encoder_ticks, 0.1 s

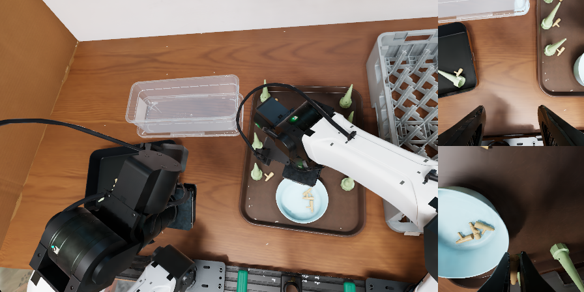R joints 47 107 80 -65 9 -27, 255 -32 96, 8 -13 -99, 95 -30 12, 8. L joints -29 45 64 -83 -12 -23, 150 205 249, 50 -3 -87, -6 -100 0, 43. Camera 40 24 754, 37 22 -91, 10 -98 -19
2586,3266,2959,1313,2146,1745,8,1719,2557,2772,1108,1916,1788,43

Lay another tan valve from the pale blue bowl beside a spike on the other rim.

2502,3312,3064,1318,2194,1423,2,1719,2557,2772,1108,1916,1788,44
